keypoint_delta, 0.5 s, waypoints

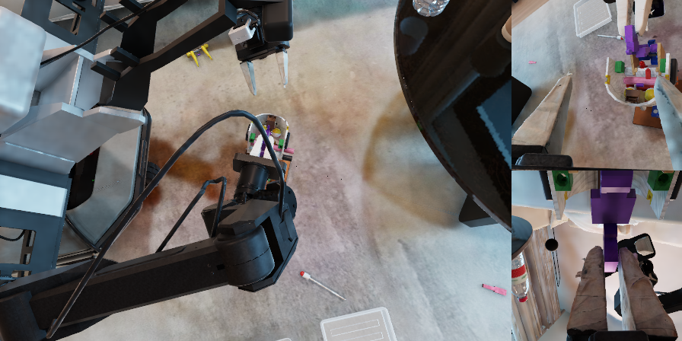R 21 695 315, 21 24 95, -98 1 22, 10. L 28 646 428, 20 38 -90, -89 46 -1, 70. Camera 987, 0 94 33, 100 0 0

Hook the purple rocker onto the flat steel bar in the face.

R498508492490502503509501499 L500500500496502500504498500
